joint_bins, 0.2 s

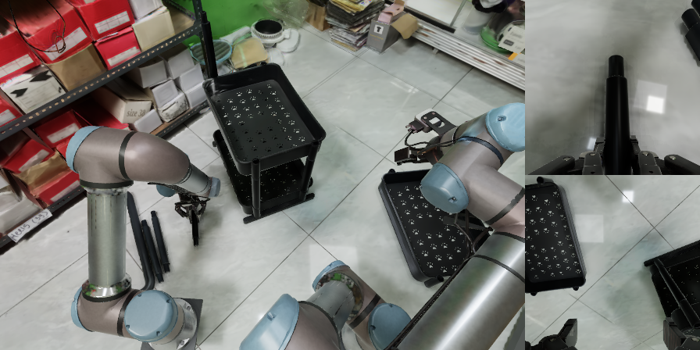R joints 46 -125 111 -94 -71 -42, 375 -359 599, 45 1 -89, -2 100 0, 88. L joints 84 -46 113 -133 -98 -17, 436 346 22, -42 -10 -90, -24 97 0, 28. Camera -97 14 1209, 55 3 -83, 6 -100 0

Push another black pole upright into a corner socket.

128 128 128 128 128 128 255 128 127 128 129 128 128 0
